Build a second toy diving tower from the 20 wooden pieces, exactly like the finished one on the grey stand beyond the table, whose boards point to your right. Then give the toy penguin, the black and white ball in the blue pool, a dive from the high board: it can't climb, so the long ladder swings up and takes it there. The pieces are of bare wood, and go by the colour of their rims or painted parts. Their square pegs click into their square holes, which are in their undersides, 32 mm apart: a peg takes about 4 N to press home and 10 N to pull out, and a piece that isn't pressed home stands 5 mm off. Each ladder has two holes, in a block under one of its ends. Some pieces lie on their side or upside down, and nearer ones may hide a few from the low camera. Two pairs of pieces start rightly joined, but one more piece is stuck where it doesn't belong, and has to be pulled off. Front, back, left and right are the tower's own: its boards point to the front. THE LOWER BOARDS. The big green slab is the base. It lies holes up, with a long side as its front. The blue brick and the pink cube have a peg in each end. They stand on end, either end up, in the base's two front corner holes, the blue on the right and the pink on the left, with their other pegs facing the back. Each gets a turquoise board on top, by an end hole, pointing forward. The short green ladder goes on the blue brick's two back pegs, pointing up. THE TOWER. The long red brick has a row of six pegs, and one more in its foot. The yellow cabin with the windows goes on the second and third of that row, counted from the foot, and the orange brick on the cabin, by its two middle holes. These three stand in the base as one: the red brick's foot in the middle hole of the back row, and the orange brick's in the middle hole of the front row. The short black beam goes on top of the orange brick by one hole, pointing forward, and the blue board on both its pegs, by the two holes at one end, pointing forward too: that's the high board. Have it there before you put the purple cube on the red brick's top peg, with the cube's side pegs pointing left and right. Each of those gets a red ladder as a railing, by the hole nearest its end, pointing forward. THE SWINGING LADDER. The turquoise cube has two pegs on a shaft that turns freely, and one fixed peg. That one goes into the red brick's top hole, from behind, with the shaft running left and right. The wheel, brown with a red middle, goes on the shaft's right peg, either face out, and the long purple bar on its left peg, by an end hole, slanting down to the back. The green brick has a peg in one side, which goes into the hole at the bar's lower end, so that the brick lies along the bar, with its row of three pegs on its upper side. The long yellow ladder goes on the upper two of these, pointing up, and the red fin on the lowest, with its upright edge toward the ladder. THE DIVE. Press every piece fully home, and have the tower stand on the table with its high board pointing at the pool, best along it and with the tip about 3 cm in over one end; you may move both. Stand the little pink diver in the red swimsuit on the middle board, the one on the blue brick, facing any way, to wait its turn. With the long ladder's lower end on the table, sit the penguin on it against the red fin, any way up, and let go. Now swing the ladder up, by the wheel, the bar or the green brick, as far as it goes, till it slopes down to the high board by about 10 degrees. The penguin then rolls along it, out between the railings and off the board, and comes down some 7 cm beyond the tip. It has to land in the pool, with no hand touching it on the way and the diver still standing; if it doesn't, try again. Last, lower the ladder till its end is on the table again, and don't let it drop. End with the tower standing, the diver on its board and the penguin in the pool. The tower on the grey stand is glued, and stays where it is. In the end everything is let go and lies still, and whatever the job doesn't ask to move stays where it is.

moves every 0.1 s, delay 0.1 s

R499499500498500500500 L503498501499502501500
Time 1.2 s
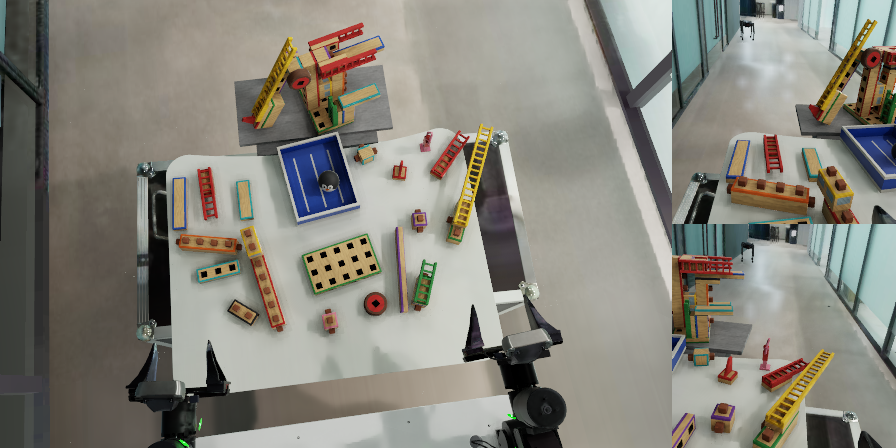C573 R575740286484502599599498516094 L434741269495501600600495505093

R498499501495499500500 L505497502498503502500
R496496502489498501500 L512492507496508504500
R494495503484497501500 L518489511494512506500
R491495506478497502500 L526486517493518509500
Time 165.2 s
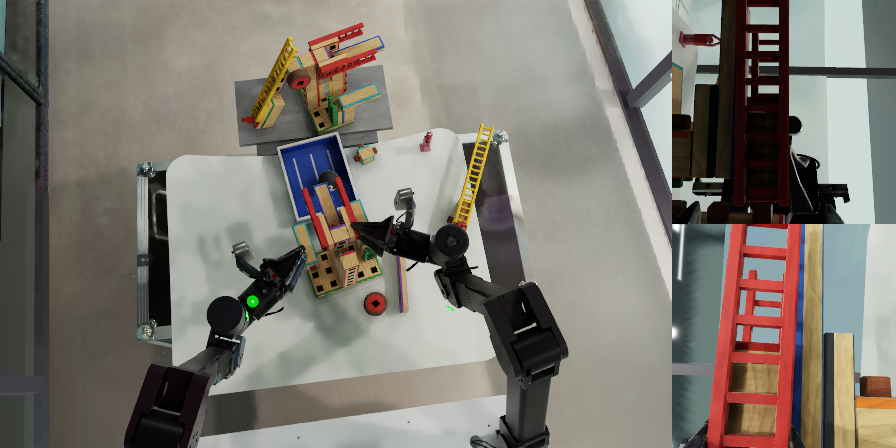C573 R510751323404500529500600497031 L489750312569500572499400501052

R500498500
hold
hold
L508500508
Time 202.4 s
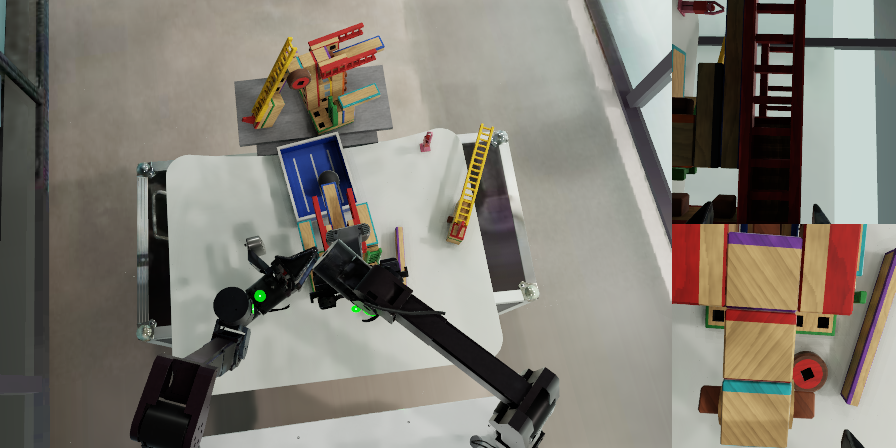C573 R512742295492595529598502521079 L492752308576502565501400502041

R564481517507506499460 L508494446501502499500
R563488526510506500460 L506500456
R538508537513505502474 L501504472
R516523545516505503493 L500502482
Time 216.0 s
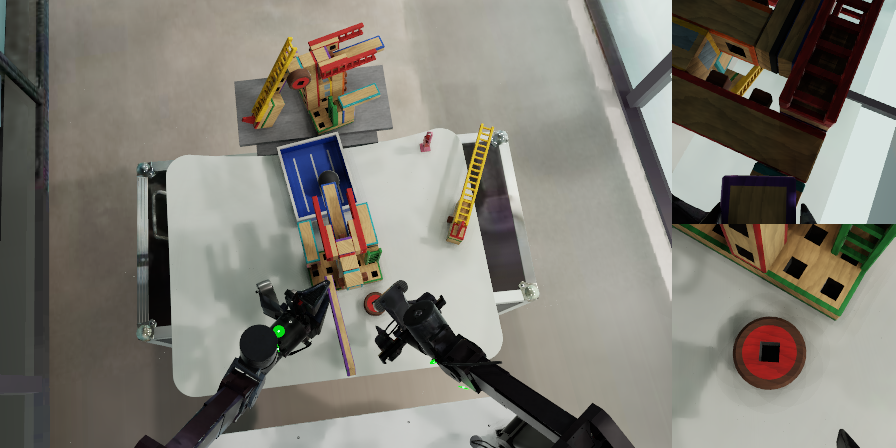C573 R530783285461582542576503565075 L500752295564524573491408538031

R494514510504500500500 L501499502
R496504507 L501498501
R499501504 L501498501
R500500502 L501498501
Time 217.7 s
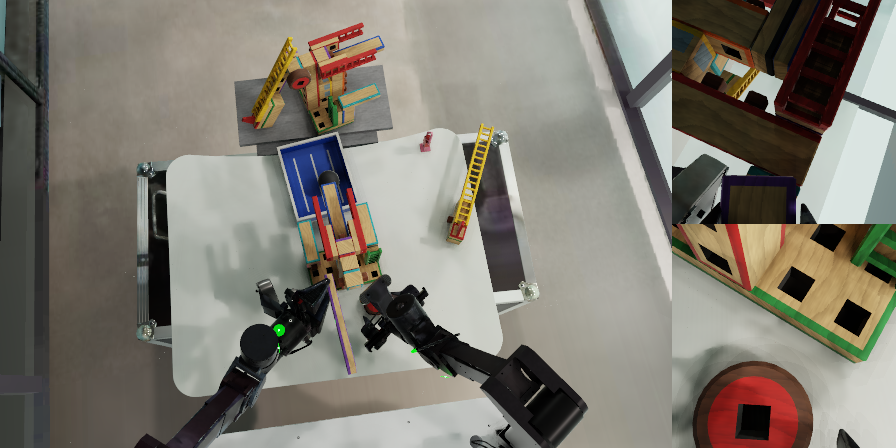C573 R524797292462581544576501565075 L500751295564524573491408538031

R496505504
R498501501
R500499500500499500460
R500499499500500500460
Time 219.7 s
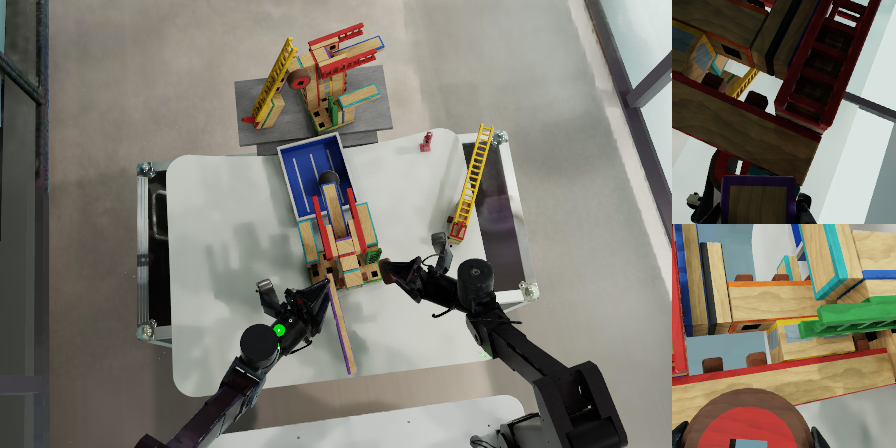C573 R527757305413530540520594474051 L500751295564524573491408538031

R484479486485497516490
R483489490494498507490
R489496495
R497498499
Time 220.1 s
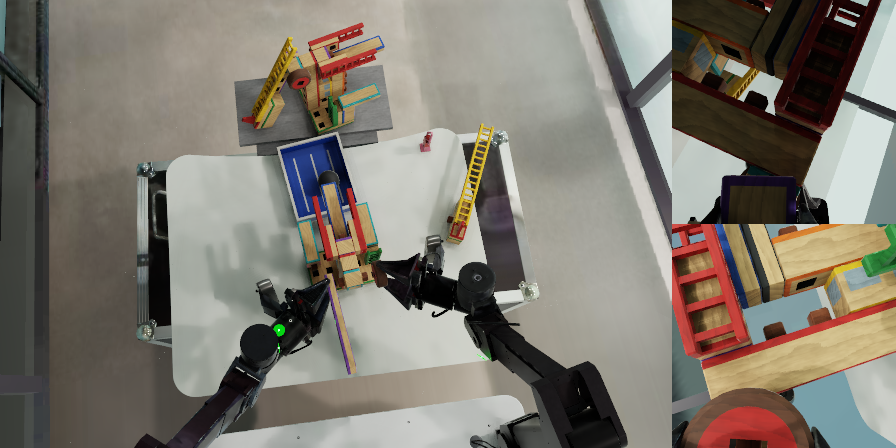C573 R521753301409523534509592462051 L500751295564524573491408538031

R500498500
hold
hold
hold
hold
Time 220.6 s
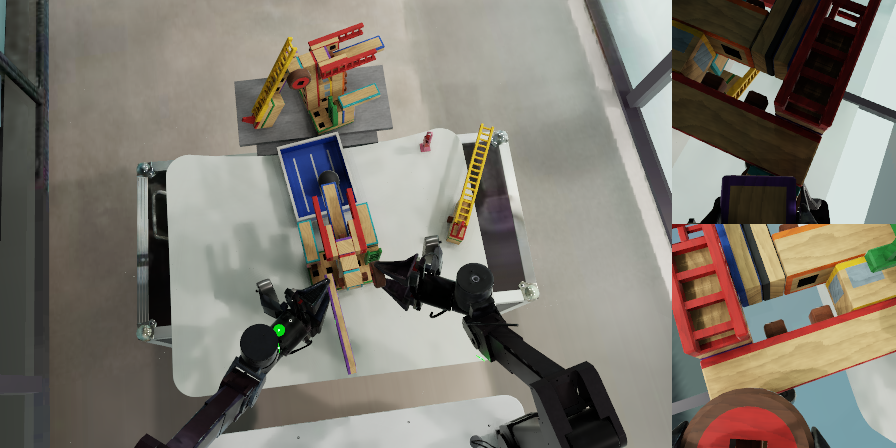C573 R521752301409522534508592462051 L500751295564524573491408538031

R498498500 L501500500
R496498499 L502501500
R495498499 L503501500
R495498499 L504500501
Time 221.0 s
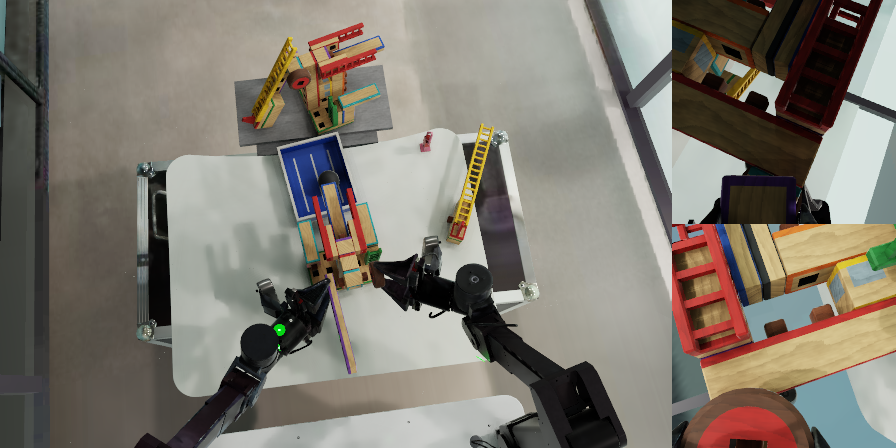C573 R520752301409522534508592462051 L501752295564524573491408539031

R496498500 L503499501
R497498500 L502499501
R497498500 L502499501
R497498500 L503499502
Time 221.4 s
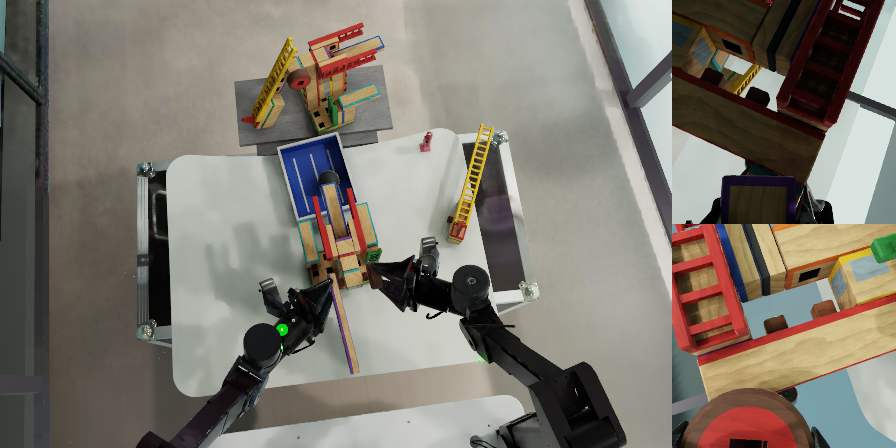C573 R519752301409523534508592462051 L502751295564524573491408538031

R496498500 L502501501
R496498501 L503501501
R496498500 L503500501
R496499499 L503500501
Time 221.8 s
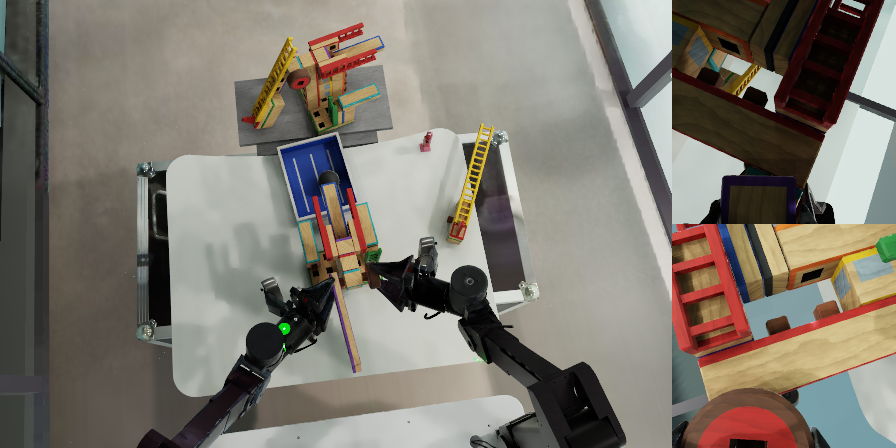C573 R518752301409522535508592462051 L503752296564524573491408538031

R496499499 L502500500
R497499499
R498499499
R498499499
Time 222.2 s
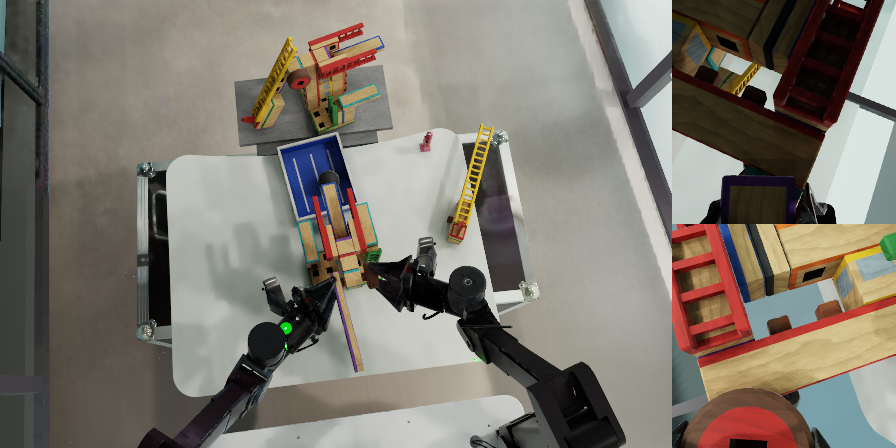C573 R518752301409523535508592462051 L503752296564524573491408538031

R498499499
R498499499
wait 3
R494499494500497501490 L507498497500503499490
R489498489500495502490 L513495494500506498490
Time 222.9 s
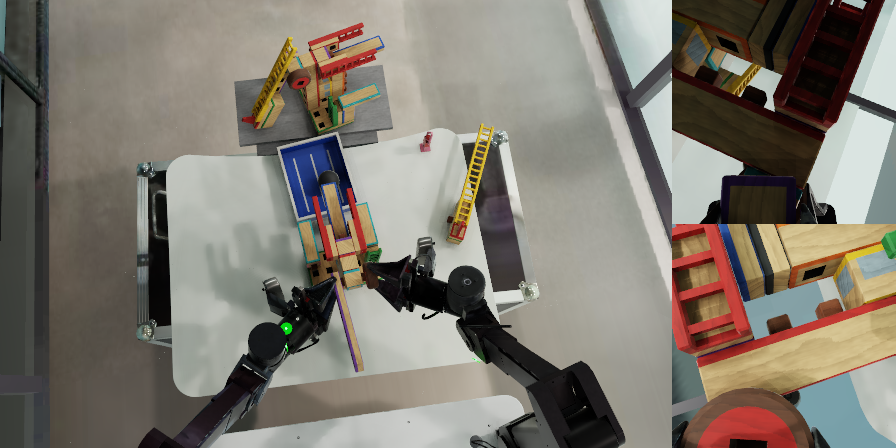C573 R517752301409522535508592462051 L504752296564524573491408538031

R487497485500493502490 L517494491501508498490
R486495482500491502490 L520492489501510497490
R489496484500491502490 L518493489501509497490
R490496485500492502490 L516493489501509497490
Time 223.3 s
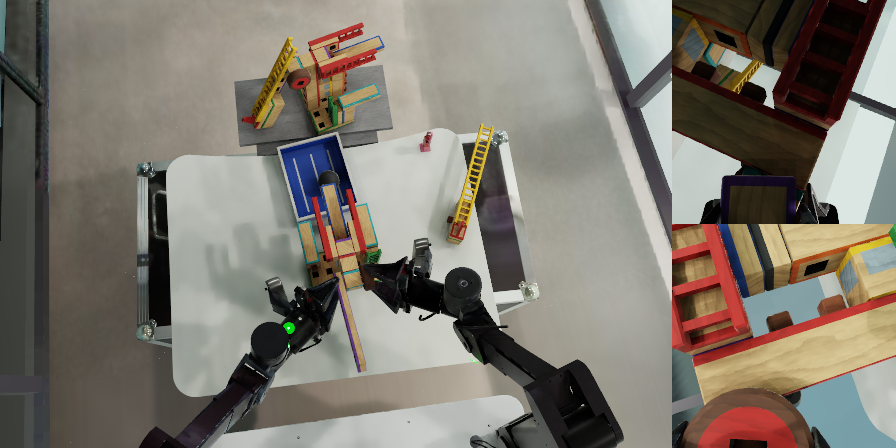C573 R516752300409522534508592462051 L505751296564524573491408538031

R495498492500496501490 L509496495501505499490
R499500499500500500490 L502499500500501500490
R501500502500501500490 L500500501500499500490
R502501505500503499490 L497502503500498501490
R501501503 L498501502
R501501501500501500490 L500500501500500500490
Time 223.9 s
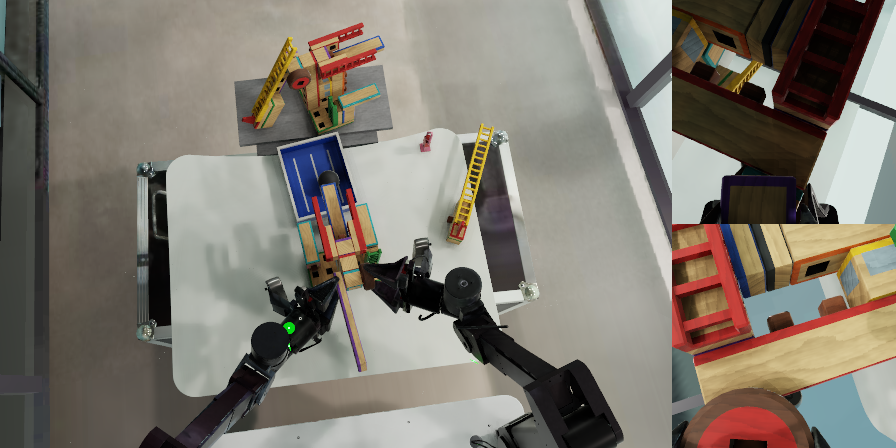C573 R516752300409522535508592463051 L505751296564524573491408538031

hold
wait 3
R497499495499496502490 L505497497500503500490
R494498489498491504490 L510494492500506499490
R492497484498487504490 L513492490500511499490
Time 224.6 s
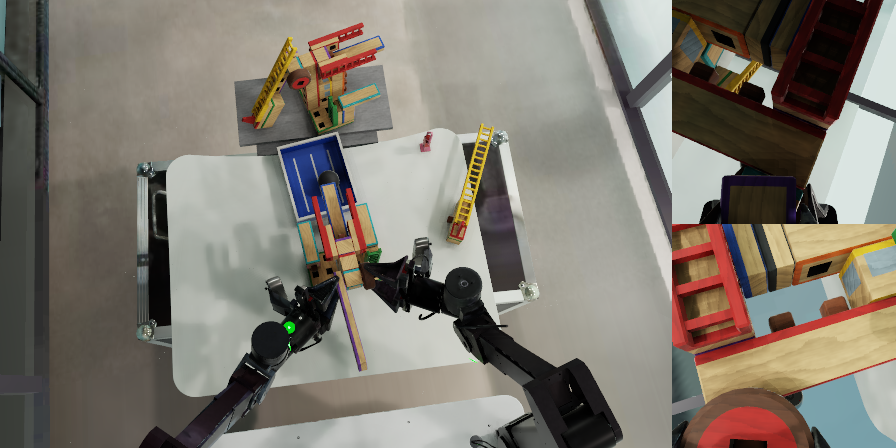C573 R516752300408520534507592462051 L505751296564524573491408538031

R489496481498484504490 L516491487501515499490
R489495481500485501490 L516492487501515497490
R489495480501486498490 L516494486501513494490
R490496480501489497490 L517494485502510492490
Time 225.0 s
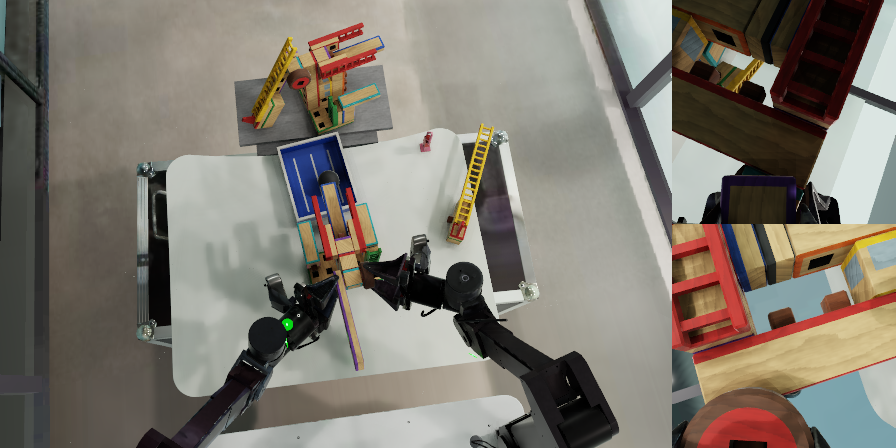C573 R516751301407521529509592462051 L505751297566524571492408539031

R490496479501492497490 L518494484502508491490
R489496479501495499490 L518493485501506494490
R489495480501496502490 L518492486501504496490
R488495481500494505490 L518491487501504499490
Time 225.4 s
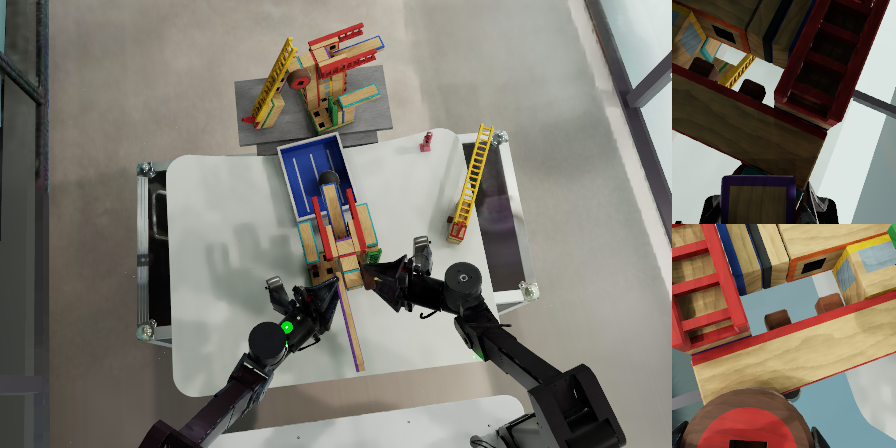C573 R516752300409525534511592462051 L505752296565521573487408538031

R487496481498493507490 L517490488500505501490
R488496481498490508490 L517490488500508502490
R489496482499489508490 L517490489500510503490
R489495482500486506490 L516490489501513501490
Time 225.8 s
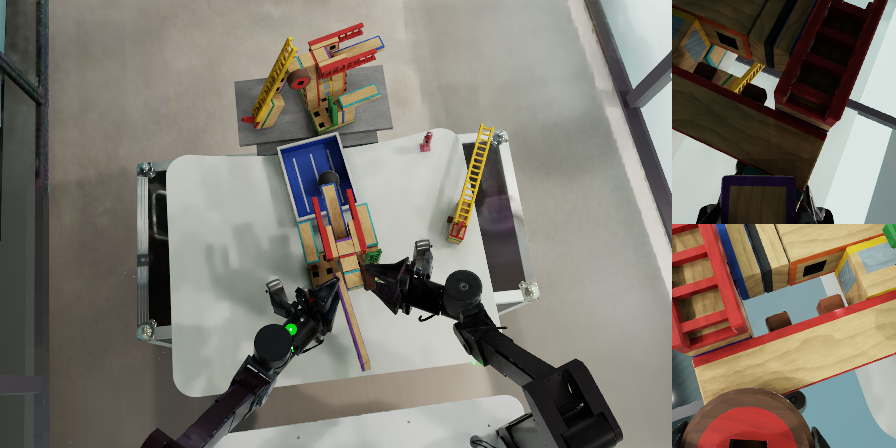C573 R516752300409519536504592461051 L505751296561526575491408539031

R489495482500484504490 L516491488501515499490
R489494481500485500490 L516492487502514495490
R489494480501487498490 L516492487502512493490
R494497488501494497490 L509495492501506495490
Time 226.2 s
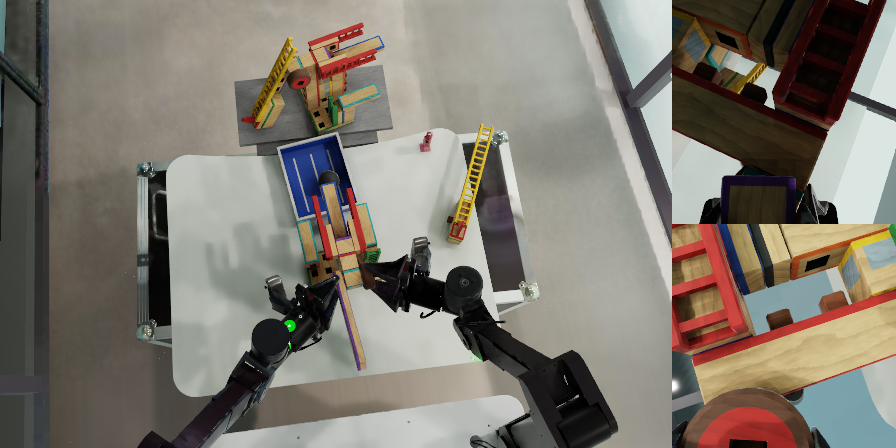C573 R516752300407520532506592461051 L505751296564525572492408539031

R499500496501499498490 L502499497500500497490
R500500499501500499490 L499500500500498499490
R502500502501502499490 L496500502501497500490
R501500501501501499490 L497500501
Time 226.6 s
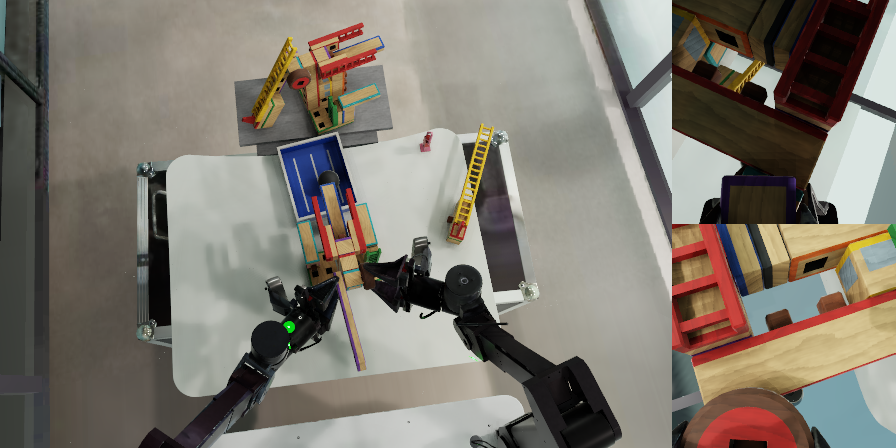C573 R516752300408521533508592461051 L505751296564525573490409539031

R500500500 L499499500501500500490
hold
hold
hold
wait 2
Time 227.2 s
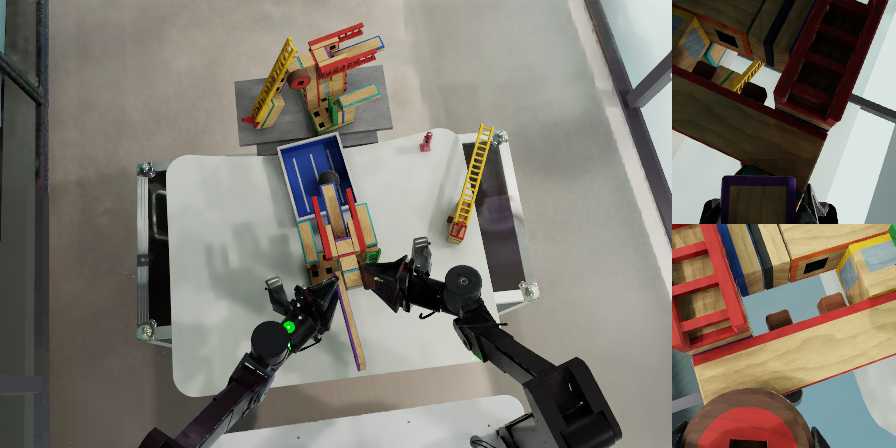C573 R516752300408522533508592461051 L505751296564524573490408539031

hold
hold
R497499494500496502490 L506496496501503500490
R494498488500492504490 L513493491501506499490
R491496484500487505490 L515491489502511499490
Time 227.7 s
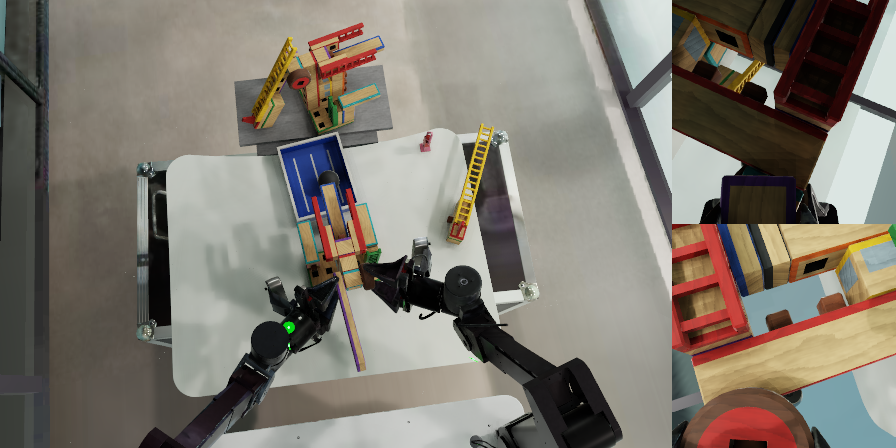C573 R516752300408521533507592462051 L505751296564525573491408539031

R489495480499483506490 L518490487502515499490
R488494480500484502490 L518491487502515496490
R489493480501485499490 L517493486502514493490
R489495479501488497490 L519493485502512491490
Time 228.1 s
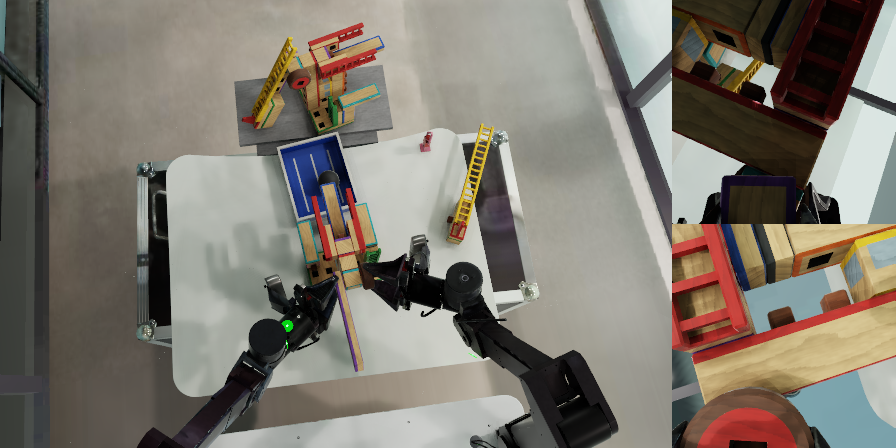C573 R515752301407521529509592463051 L504751297566523571491408538031

R489495478501491498490 L520493483501509491490
R488495479501494500490 L520492484501506494490
R488494479501495503490 L520491486501504496490
R488495479499494506490 L520490486500505499490
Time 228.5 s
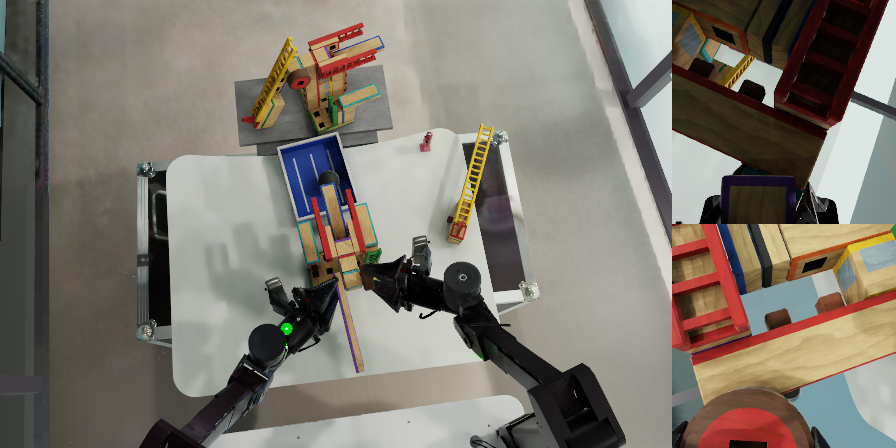C573 R516752300409525533512592463051 L505752296564520574487408537031

R487496479498493508490 L520489487500505501490
R487496480497490509490 L520490488499508503490
R488496482498488509490 L519489489500511504490
R488496482499484507490 L518490489501515501490
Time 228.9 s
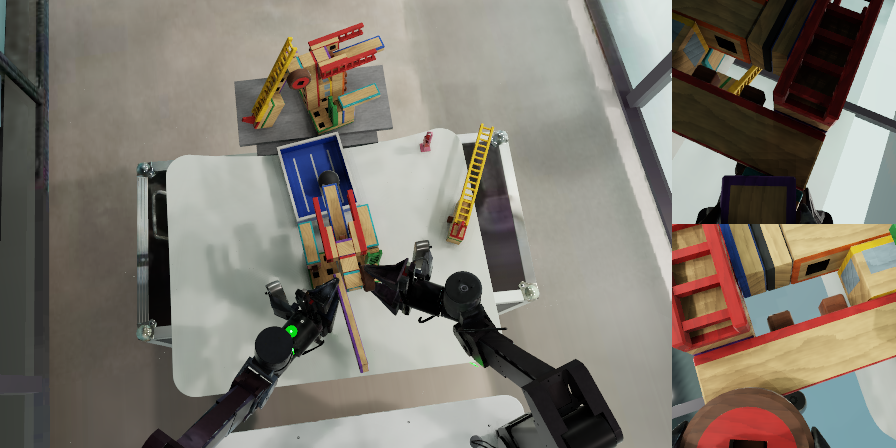C573 R516752300408519536504593462051 L505751296560526576491408538031

R489496482499482504490 L518491487501517498490
R489495481500485501490 L519491487501515495490
R489495481501488498490 L520492486502513493490
R495497490500494498490 L511496492501506495490
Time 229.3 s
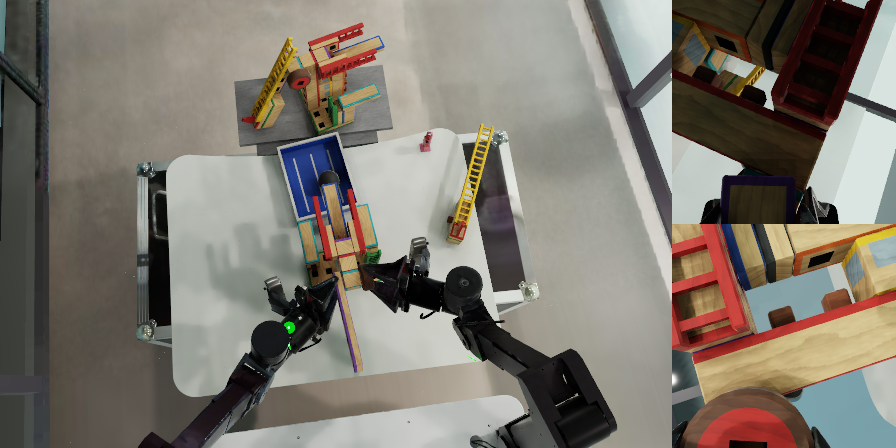C573 R515752300407519531506592462051 L504751296563525573492408538031

R500501498499500498490 L502500498500501497490
R501501501500501499490 L499501500500499499490
R502502504500503499490 L497502502500497500490
R502501503500502500490 L498501502500498501490
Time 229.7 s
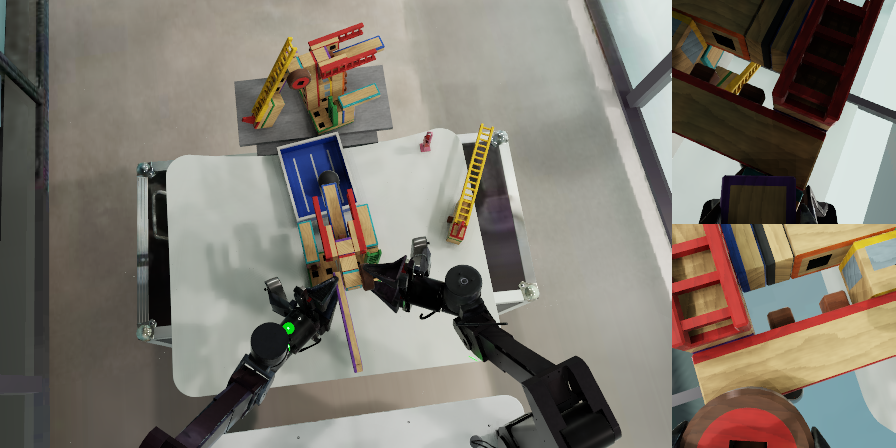C573 R515752300407521531508592462051 L504751296563523574490408538031

R501501501500501500490 L500500501499499500490
hold
hold
R501501502
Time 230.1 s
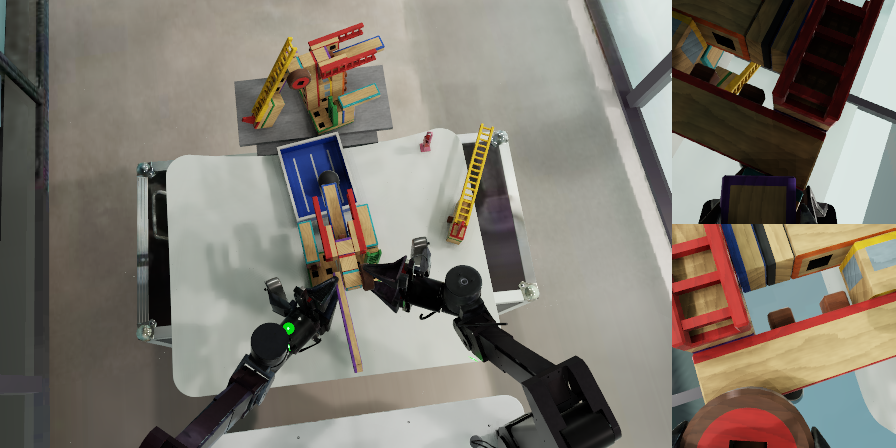C573 R516752300407521532508592463051 L504751296563523574490408538031

R501501502
hold
hold
hold
L500501499500500501523
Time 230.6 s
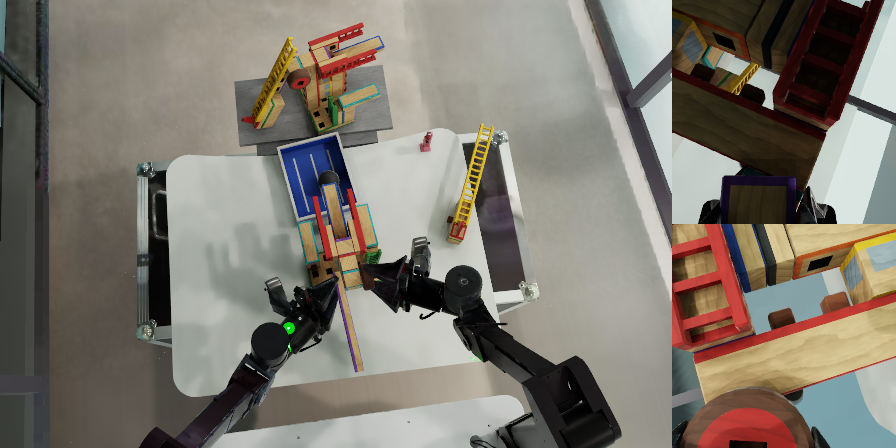C573 R516752300408521532508592463051 L504751296563524574490408538031

L500501499500501501523
L499501500500501501517
hold
hold
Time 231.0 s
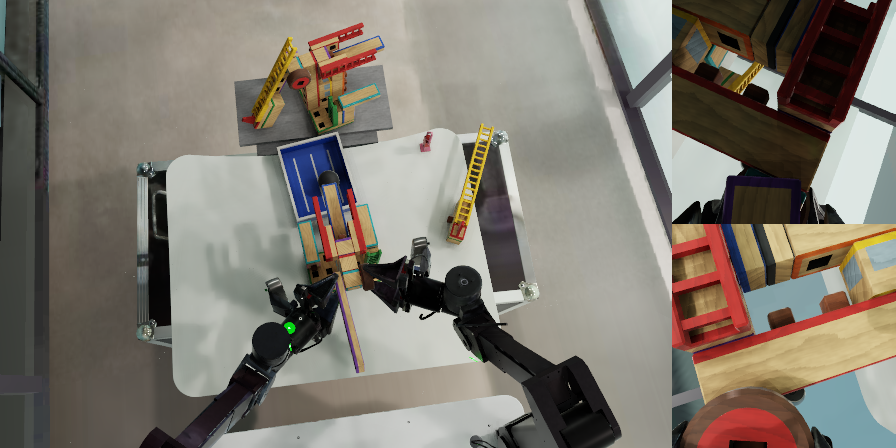C573 R515752300407521532508592462051 L505752296563525574489409539052

hold
hold
R500500500502500500490 L497498496501500500500
R500500500505500501490 L493496493
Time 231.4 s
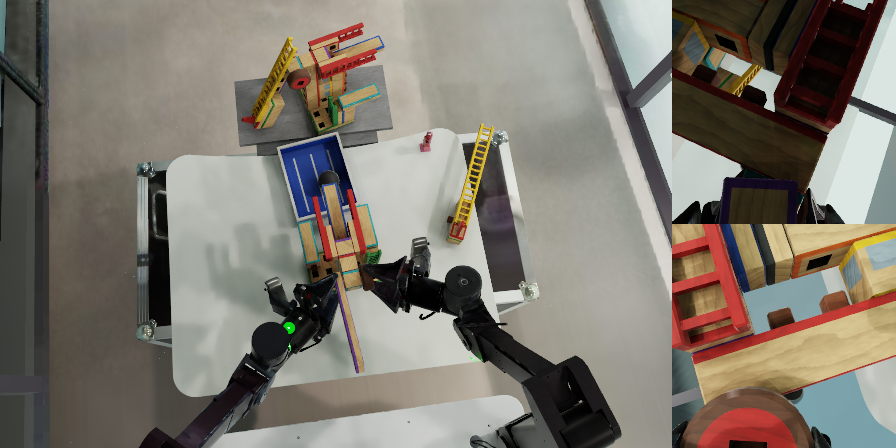C573 R515752300407520532508592463051 L504751296563524574490408538052

R500499500511500502490 L486495483
R500499499515500503490 L480495476
R500499500517500504490 L485495462507510499500
R501498501517501504490 L492496451515521499500
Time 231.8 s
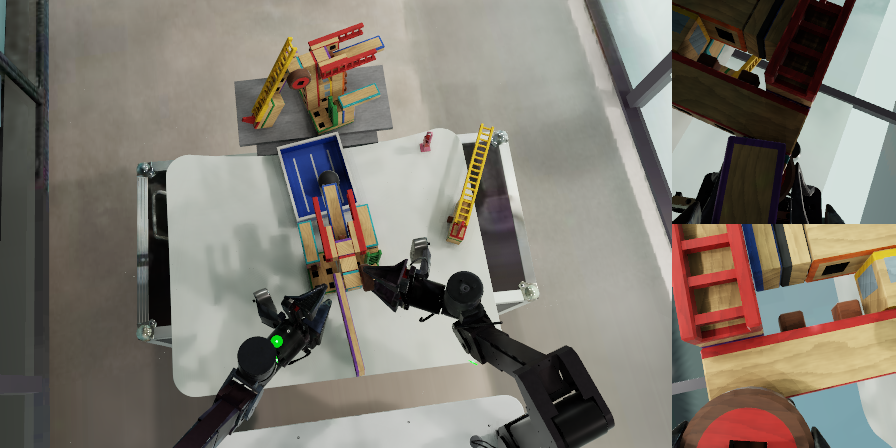C573 R515752300407512534504597477051 L498748287565521573490407536052

R501499501515501503490 L499499444521527499500
R501499500512501502490 L501499443525528500500
R500499501509501501490 L507500456521522501500
R500499501506501501490 L512500469517516501500
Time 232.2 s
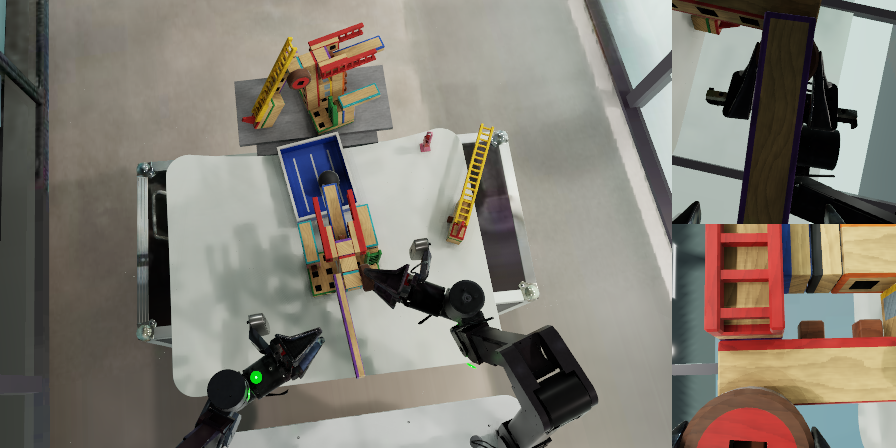C573 R515751300406504535501600492051 L497750268586506551498401515052

R501499501504501500490 L514499487510508500500
L513499498504503500500
L508498503
L503501502
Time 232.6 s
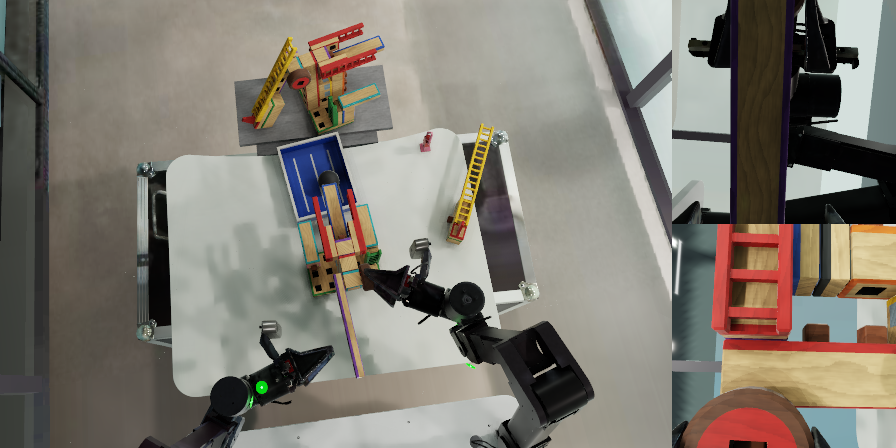C573 R515751300406502535501600495051 L502748265590501544498400506052

L500504501
L500503500
L500503500
L500503500
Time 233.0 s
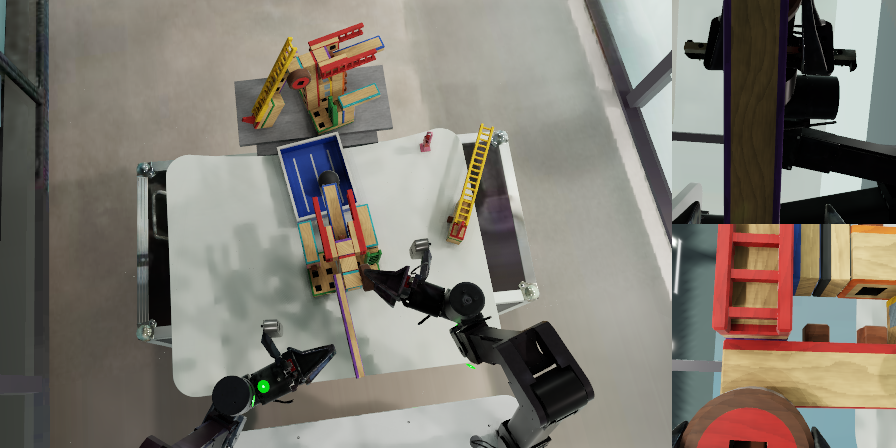C573 R515751300406503535501600495051 L502749265589501545498400506052

L500502500
hold
hold
L507503503501501500500
L514505507502501500500
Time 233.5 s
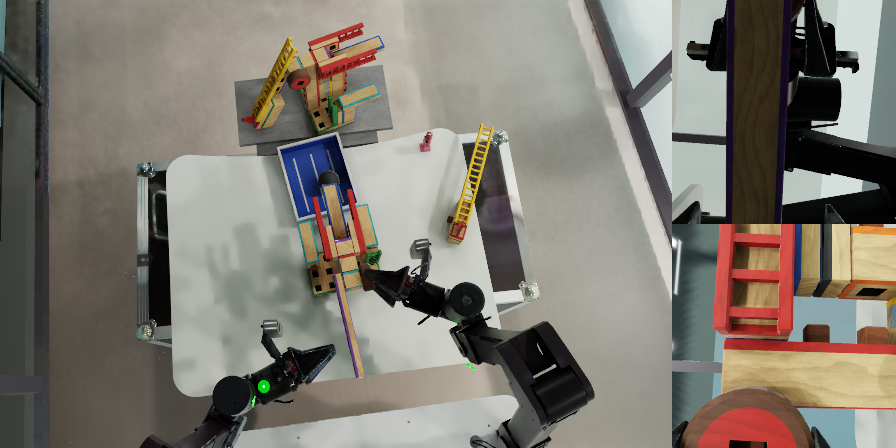C573 R515751300406503535501600495051 L503750265589503545499400507052

L518501510503500500500
L518497510504500499500
L513497508503500499500
L509498506
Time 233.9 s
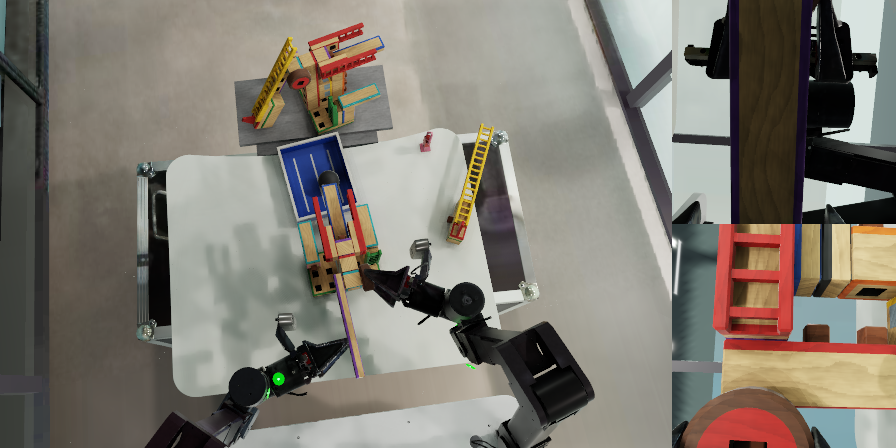C573 R515751300406503535501600495051 L510751269590502544500400505052

L505497503
L502497502
L500496501501499499463
L499496501501499499463
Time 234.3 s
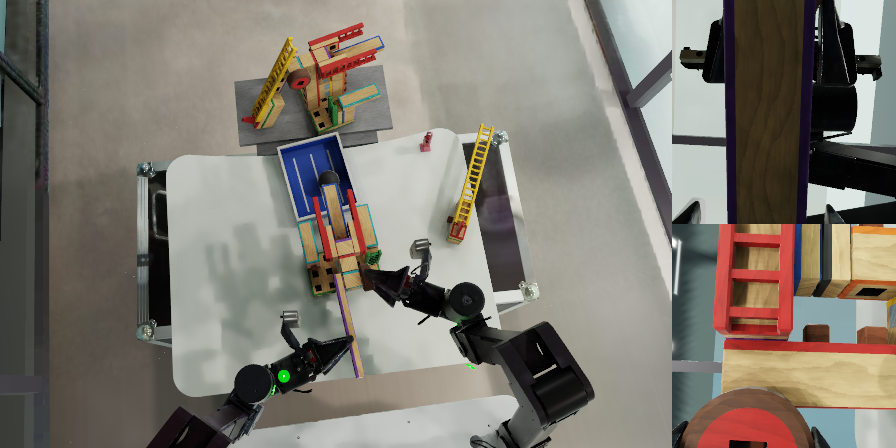C573 R515751300406503535501600495051 L511751269590502544500400505040

L499496501501499499475
L499499501500500500485
L499499501500500500485
L499499500500500500485
hold
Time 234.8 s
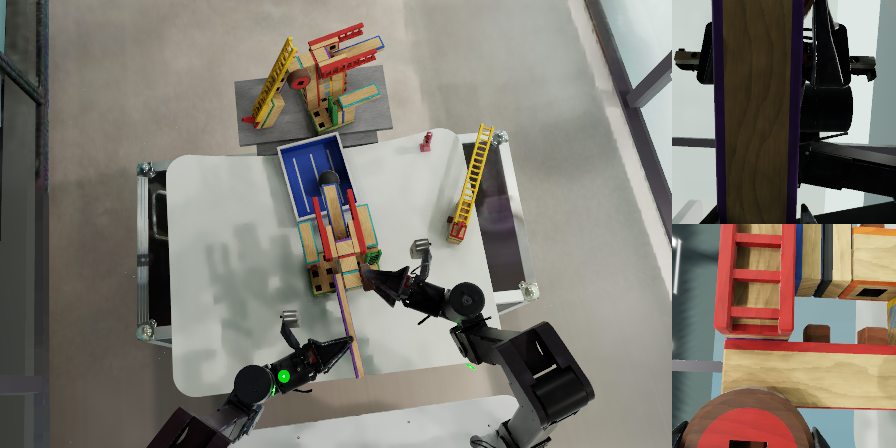C573 R515751300406503535501600496051 L511751269590501544499400504031

hold
R500500500499500500523
R499500500500500500523
R499501499500499500517
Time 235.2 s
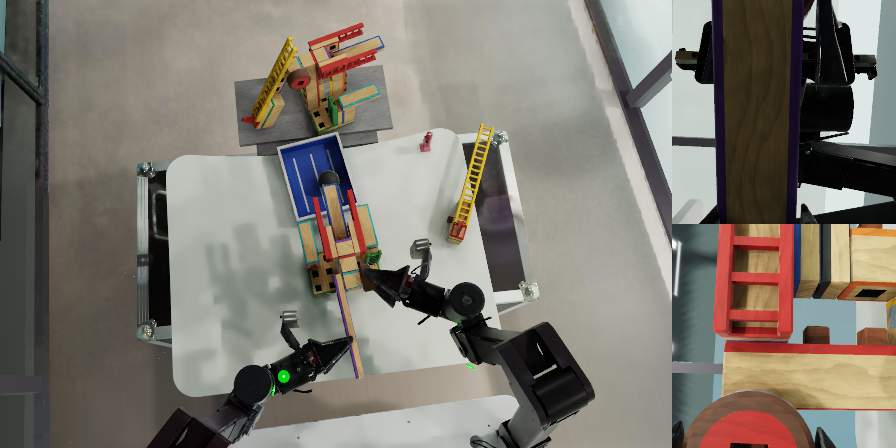C573 R516751300407503536501600495070 L511751269590501544499400504031

hold
hold
hold
hold
R506499498
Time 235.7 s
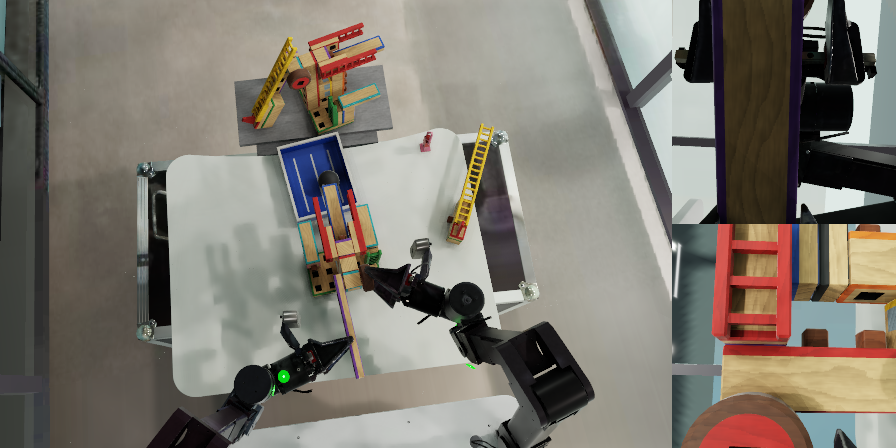C573 R516751300407503536501600495073 L511751269590501544499400504031

R513499496501500500500
R527499497501503499500
R536498498502504497500
R531498527503512491500
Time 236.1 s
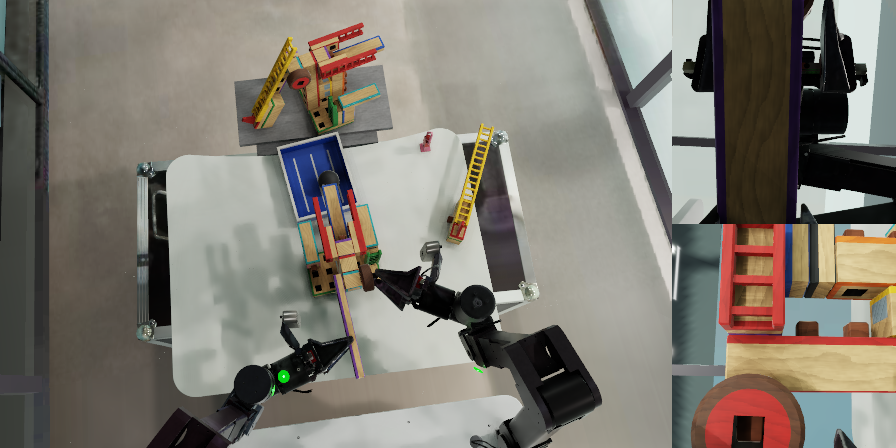C573 R524751299408503539502600495073 L511751269590501544499400504031

R521501552502519485500
R520507564500525477483
R524513561498525473483
R532520553496523466489
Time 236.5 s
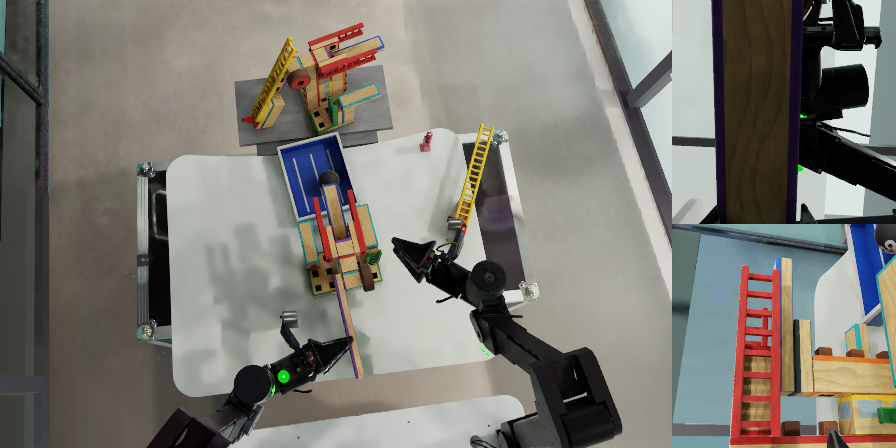C573 R532750320424522561524597495058 L511751269590501544499400504031

R537526546495522462500
R547533534492518454500
R555539525489515448500
R565545509483509442500
